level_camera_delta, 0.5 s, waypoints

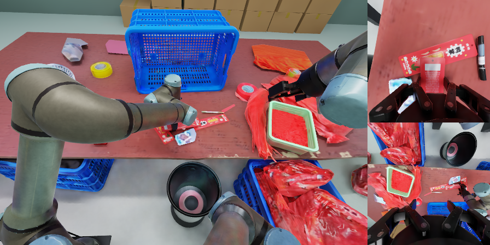R 331 342 408, -3 87 49, -100 0 -7, 88. L -33 750 618, -1 100 -1, -25 1 97, 65. Camera 769, 3 76 65, 100 -4 0

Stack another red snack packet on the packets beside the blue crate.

L501465502501500500459
